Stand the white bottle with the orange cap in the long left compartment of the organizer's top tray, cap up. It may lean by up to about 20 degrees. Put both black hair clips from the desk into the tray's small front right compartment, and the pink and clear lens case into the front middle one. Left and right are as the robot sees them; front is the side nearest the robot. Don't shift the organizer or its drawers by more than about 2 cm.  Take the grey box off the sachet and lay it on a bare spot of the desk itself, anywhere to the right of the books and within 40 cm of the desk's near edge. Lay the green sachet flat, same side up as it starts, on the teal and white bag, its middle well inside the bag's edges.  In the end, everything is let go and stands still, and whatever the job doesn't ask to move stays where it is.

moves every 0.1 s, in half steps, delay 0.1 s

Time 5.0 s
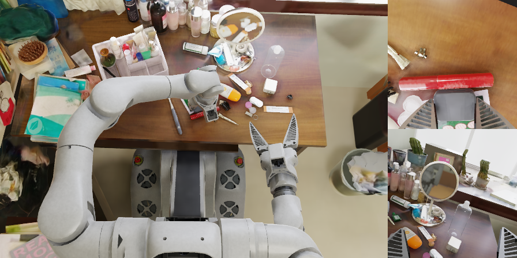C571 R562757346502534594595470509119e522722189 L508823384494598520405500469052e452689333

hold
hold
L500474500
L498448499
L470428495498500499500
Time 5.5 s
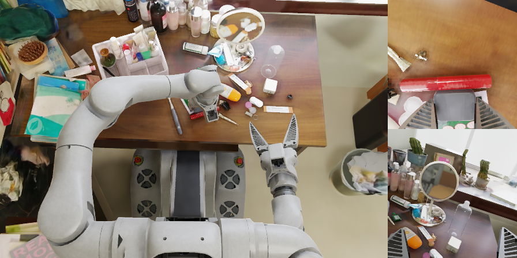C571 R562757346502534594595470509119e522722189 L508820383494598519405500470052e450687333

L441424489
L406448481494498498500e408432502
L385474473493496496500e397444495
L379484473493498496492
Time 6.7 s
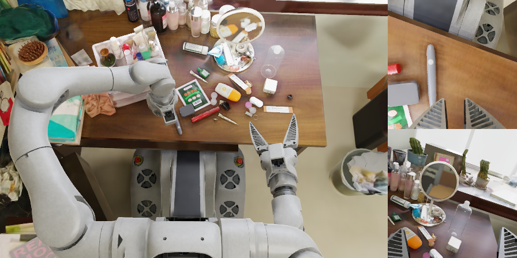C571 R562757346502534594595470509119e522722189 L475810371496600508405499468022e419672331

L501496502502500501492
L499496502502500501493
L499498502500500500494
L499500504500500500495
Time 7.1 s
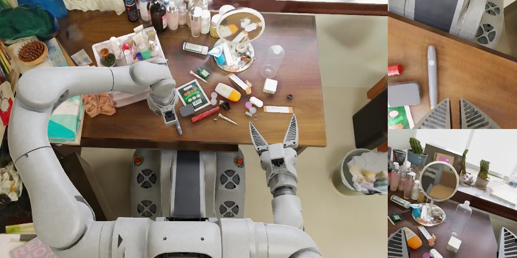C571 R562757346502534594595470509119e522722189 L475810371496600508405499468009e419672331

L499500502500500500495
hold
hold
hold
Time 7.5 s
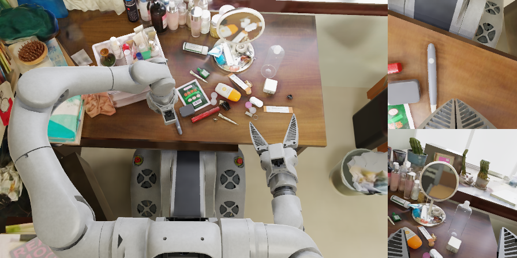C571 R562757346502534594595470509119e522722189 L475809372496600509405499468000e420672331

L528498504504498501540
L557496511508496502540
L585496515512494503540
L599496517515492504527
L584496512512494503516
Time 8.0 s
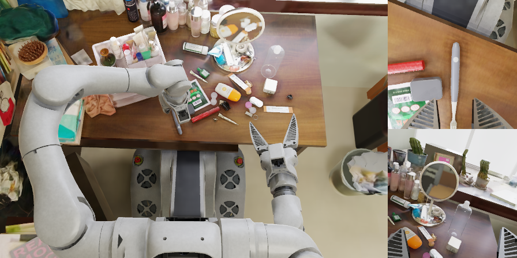C571 R562757346502534594595470509119e522722189 L487808375494599515406500465051e428673333

L561498505506498502506
L529502502e537492501
L511504499e519488499
L502496507
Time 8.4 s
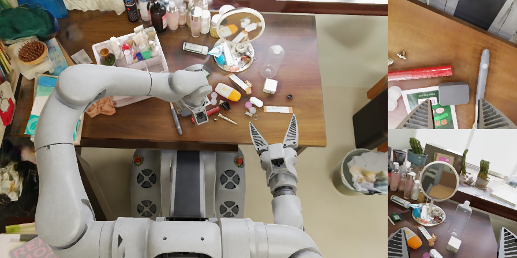C571 R562757346502534594595470509119e522722189 L497808375492598519407500464061e439674334

L501496504
hold
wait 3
L497524503501496498500
L496548507
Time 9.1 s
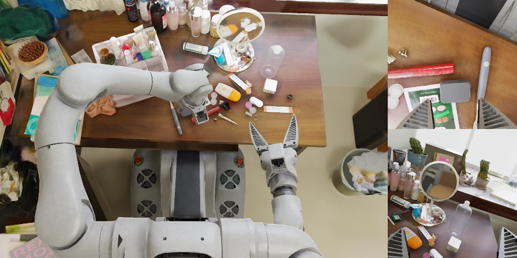C571 R562757346502534594595470509119e522722189 L497808376493598519407501463061e440674334

L493560508
L497558510
L499546504
L499534502
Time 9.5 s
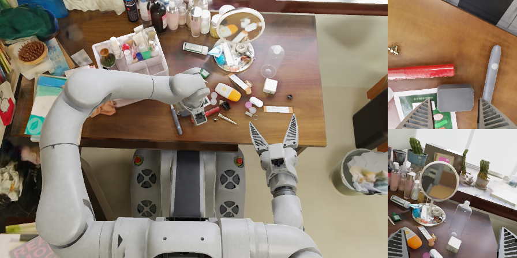C571 R562757346502534594595470509119e522722189 L496818379493598519408501461061e441680334

L499524502e517510499
L499518502e515506498
L504506501
L504502501
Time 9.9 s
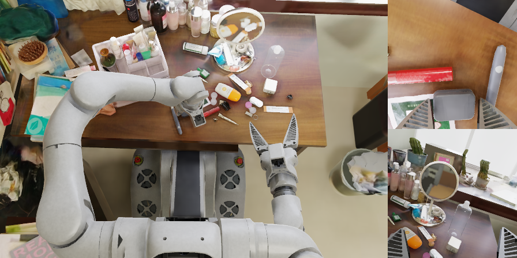C571 R562757346502534594595470509119e522722189 L495823379493598520408501461061e443682334

L503502497500500500495
L503502497500500500495
L501502496500500500489
L501502496500500500489
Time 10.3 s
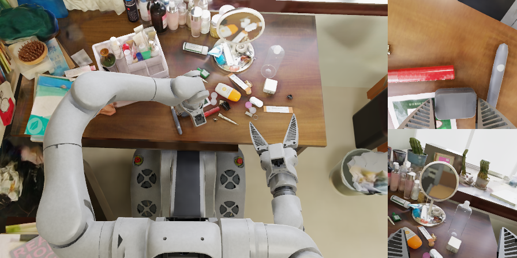C571 R562757346502534594595470509119e522722189 L495822380493598520408501461054e444682334

L501502498500500500489
L501502498500500500489
L501500498500500500495
L501500498500500500495
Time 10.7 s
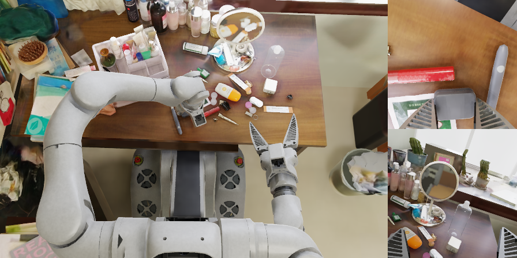C571 R562757346502534594595470509119e522722189 L495823379493598520408501461051e444682334

L501500498500500500495
L501500498500500500505
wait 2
L500476500
L500450500
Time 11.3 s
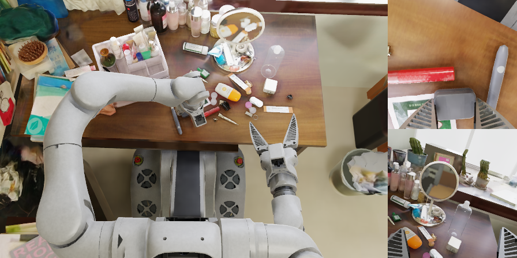C571 R562757346502534594595470509119e522722189 L496822379493598520408501461051e443681334

L470428497498500499500
L440420491496500499500
L405446483490500497500
L384474476487500496500
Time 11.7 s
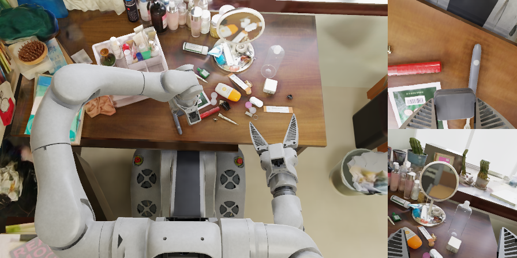C571 R562757346502534594595470509119e522722189 L489811376494598517407501462051e434673333

L390498476487500496500
L408506481489500495500
L444532492
L475552501
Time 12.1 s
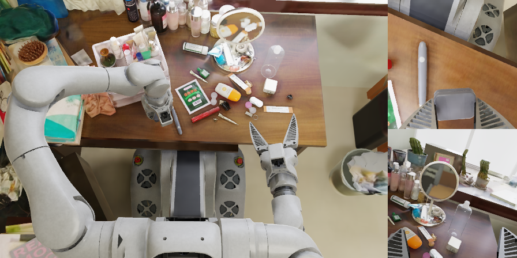C571 R562757346502534594595470509119e522722189 L469812370497600508407500463051e418670330

L492554500
L496546499
L497532503
L497524503
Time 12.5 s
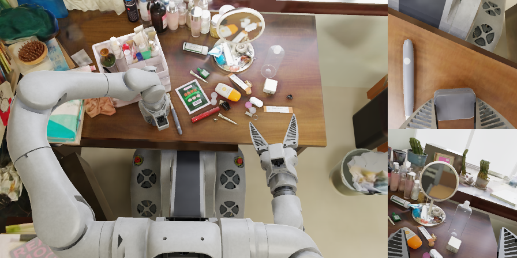C571 R562757346502534594595470509119e522722189 L467821370497600507407500462051e418675331

L499512504
L497504503
L496502505502500501515e494508498
L496502505502500501515
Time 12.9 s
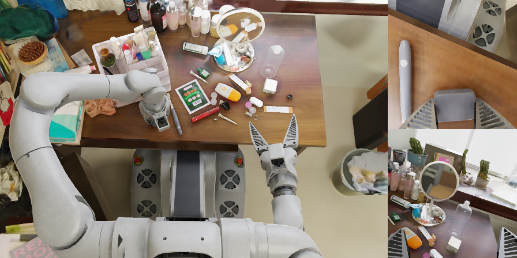C571 R562757346502534594595470509119e522722189 L467823370497600507407500463054e419677331

L495500503499500502510
L496498505
L499498504
hold
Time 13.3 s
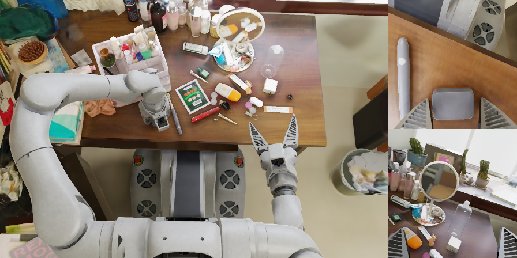C571 R562757346502534594595470509119e522722189 L467823370496600507407500463065e418677331

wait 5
L500476500
L500452500
L525432514502498499505
L547426526502496499505
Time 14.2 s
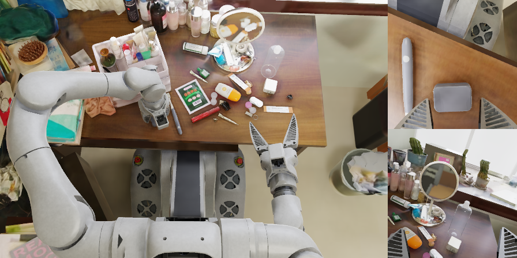C571 R562757346502534594595470509119e522722189 L467817371496600508407499463066e419674331

L574448545506492502512
L591472558507490504510
L601486555507490504515
L601490553508490502511
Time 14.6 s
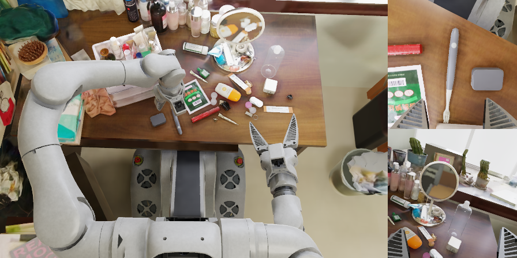C571 R562757346502534594595470509119e522722189 L482807381494599512409500458080e429671333

L593490546506490502512
L584492539503492503508
L563496527502496501507
L549500512
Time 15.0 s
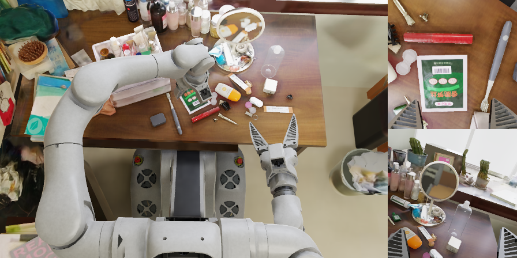C571 R562757346502534594595470509119e522722189 L499804392492598516412500452094e447675334

L522502502e535498494
L510502495e522492496
L506496502
L506498502
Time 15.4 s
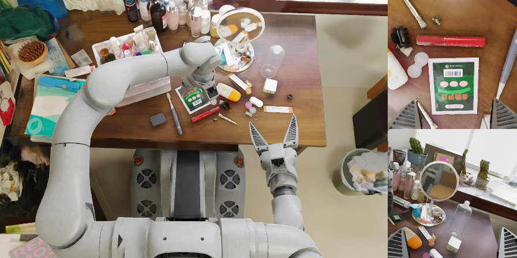C571 R562757346502534594595470509119e522722189 L503804393492598516412500452096e453676333

L502500499
L503500497
hold
hold
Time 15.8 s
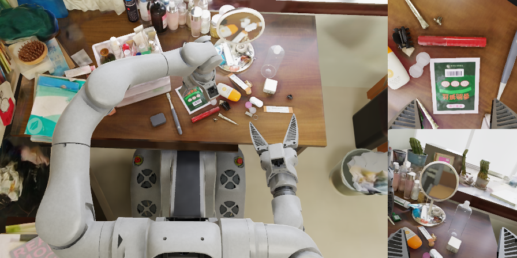C571 R562757346502534594595470509119e522722189 L503804393492598516412501452097e454676333

hold
L498526501499498502500
L494552505
L495572503
L494576505
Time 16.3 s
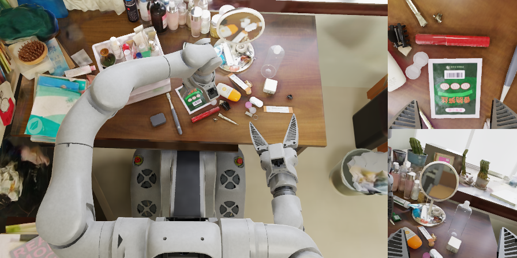C571 R562757346502534594595470509119e522722189 L503810393492598515413500451097e456680332

L494564505
L495552503
L497534503
L498524499
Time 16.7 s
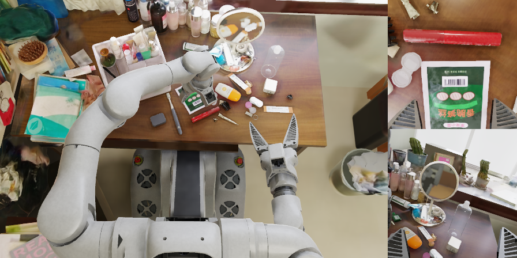C571 R562757346502534594595470509119e522722189 L502821395492599515413500451097e460688331

L498514501
L498512501
L497510503
L497510503
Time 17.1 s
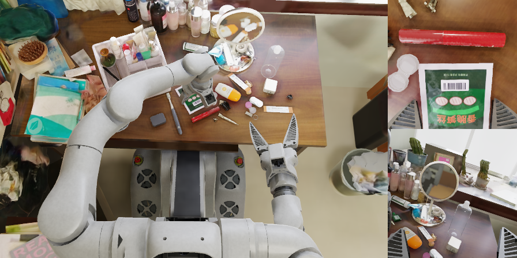C571 R562757346502534594595470509119e522722189 L502824395492599515413500451097e461691330

L498506501
L498504501
L498504501502500501496
L498504501
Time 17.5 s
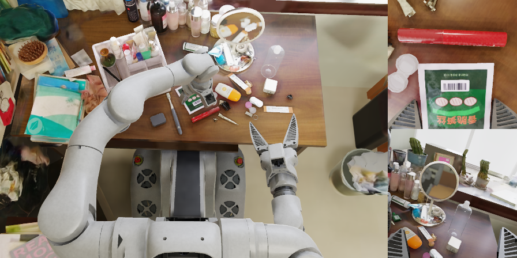C571 R562757346502534594595470509119e522722189 L502825395492599515413500451096e462691330

L498504501e507498498
L498504501e509498496
L498504501
L492506500499498502495e502504499
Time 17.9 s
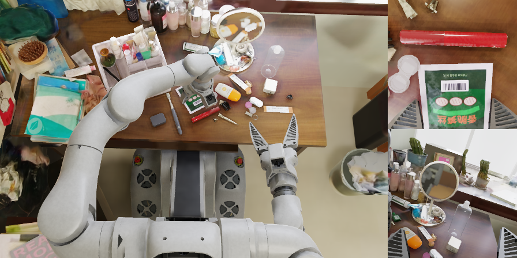C571 R562757346502534594595470509119e522722189 L502824395492598516413500451093e462690330

L494504500499498502495
L496502501500500500495
L497502497500500500495
hold
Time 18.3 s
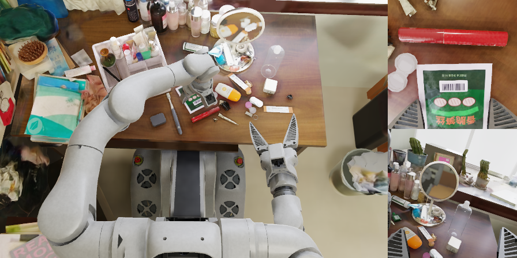C571 R562757346502534594595470509119e522722189 L502824395491598516413500451089e463691330

L498502499500500500509
hold
hold
L498480499
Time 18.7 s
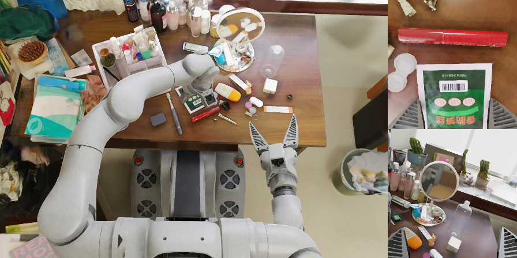C571 R562757346502534594595470509119e522722189 L502824395491598516413500451088e462690330

L498460499
L498446506
L498444508
L498466506
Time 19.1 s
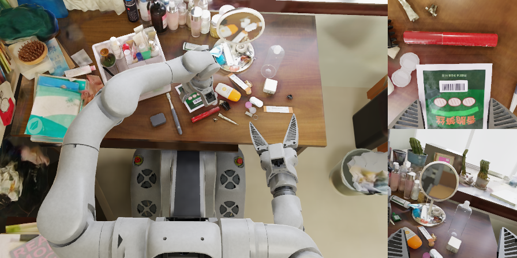C571 R562757346502534594595470509119e522722189 L502818394492598515413500451089e459685331

L498486506
L499496502
L499496502
L499496502
L499496502
hold
